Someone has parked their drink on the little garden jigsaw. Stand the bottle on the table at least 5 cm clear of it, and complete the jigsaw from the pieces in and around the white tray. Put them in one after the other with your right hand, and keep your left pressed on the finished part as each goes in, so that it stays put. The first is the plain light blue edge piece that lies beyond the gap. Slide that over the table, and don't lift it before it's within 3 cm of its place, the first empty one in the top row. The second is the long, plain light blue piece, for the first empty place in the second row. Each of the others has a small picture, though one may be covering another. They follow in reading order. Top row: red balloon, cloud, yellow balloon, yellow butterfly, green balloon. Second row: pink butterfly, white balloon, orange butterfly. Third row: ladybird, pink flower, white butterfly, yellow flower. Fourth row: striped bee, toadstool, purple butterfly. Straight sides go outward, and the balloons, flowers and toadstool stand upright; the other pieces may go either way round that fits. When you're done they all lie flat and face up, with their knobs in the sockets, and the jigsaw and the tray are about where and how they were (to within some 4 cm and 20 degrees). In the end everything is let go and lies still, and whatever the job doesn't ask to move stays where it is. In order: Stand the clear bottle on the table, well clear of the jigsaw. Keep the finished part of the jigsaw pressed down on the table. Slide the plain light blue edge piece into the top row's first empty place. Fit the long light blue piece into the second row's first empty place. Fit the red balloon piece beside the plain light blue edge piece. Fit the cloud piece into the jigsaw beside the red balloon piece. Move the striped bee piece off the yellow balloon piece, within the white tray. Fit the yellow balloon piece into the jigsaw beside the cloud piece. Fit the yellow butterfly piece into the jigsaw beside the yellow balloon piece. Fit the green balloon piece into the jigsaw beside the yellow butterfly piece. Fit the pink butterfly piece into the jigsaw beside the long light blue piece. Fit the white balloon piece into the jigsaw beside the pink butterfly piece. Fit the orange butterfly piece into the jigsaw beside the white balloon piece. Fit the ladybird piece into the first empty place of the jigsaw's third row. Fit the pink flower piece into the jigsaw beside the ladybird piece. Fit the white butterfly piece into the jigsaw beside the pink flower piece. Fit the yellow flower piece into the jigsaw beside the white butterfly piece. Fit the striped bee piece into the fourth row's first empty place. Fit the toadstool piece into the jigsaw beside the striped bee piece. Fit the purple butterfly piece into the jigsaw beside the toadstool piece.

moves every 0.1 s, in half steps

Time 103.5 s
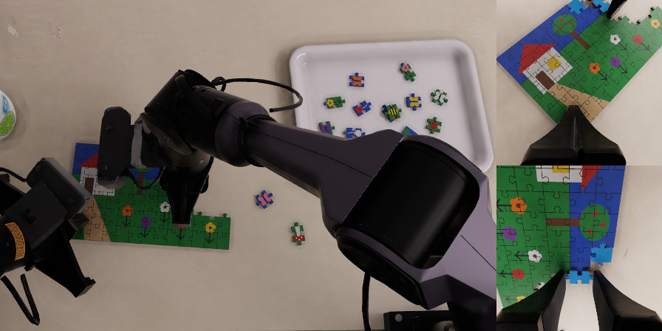C572 R504707309504600500506499600028 L471706294541585532564498423000

R493486503 L487512491494500505500
R493488503 L488512489495500507500
R496492502 L490510490495500507500
R496496502 L487512491495498507500
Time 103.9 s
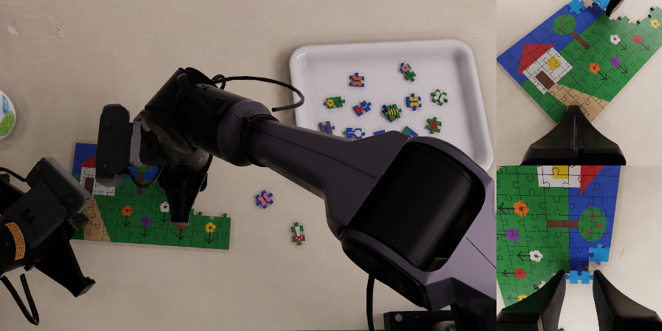C572 R503705309503600501506499600028 L471706294541585532564498423000

L487512491495498507500
L488510492495498507500
L487512491494498505500
L487512491494498505500
